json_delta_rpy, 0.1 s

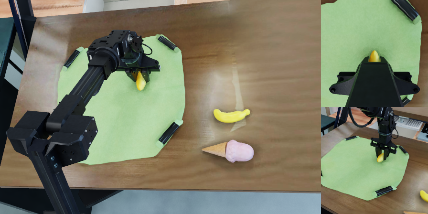R 387 -22 21, 1 1 -100, -1 -100 -1, 21. Camera -9 -261 730, 40 23 -89, 11 -97 -21

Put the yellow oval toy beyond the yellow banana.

{"arm": {"position": {"x": 0.1, "y": 0.3, "z": 0.4}, "rotation": {"roll": 0.0, "pitch": 0.0, "yaw": 0.4}, "grip": 0.26}}
